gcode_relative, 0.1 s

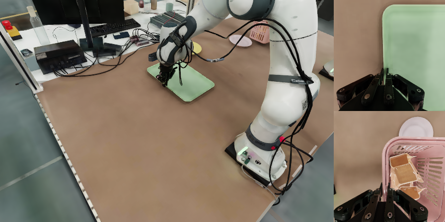R 472 -496 169, -5 -1 -100, 99 -10 -5, 18. L 571 564 24, -1 0 -100, 5 -100 0, 10. Camera -61 1135 766, 47 -46 -76, -63 -77 8

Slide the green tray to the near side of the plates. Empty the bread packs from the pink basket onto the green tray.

T1 G91 G1 X-1.8 Y3.6 Z5.7 A0.2 B0.3 C-1.7 S0.0
T2 G91 G1 X-7.4 Y-10.2 Z0.0 A0.0 B0.0 C0.0 S0.0
